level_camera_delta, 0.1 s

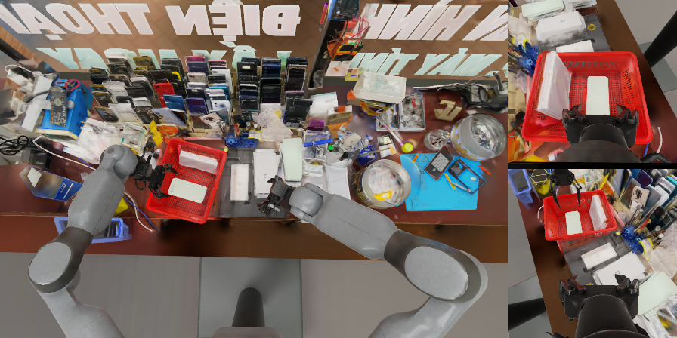R 31 1095 141, -38 91 19, 44 0 90, 89. L -314 1188 184, 40 91 -12, -27 -1 -96, 88. Camera 1275, 0 98 20, 100 0 0

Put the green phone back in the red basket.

R500500500500500500501 L503462501501501499501
